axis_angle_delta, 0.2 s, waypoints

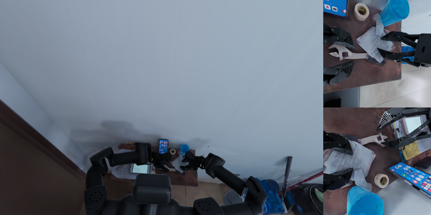R 392 -201 18, 20 53 -82, 94 -34 0, 38. L 351 -91 43, 1 -55 -84, -100 -1 -1, 37. Camera -52 -37 1257, 64 3 -77, 8 -100 3

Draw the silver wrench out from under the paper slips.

right position: -0.3 0.0 -0.3; rotation: -0.42 0.89 0.19 0.5; gripper: 3.8
left position: -0.2 -0.9 -1.8; rotation: 0.37 0.92 -0.15 0.2; gripper: 3.8
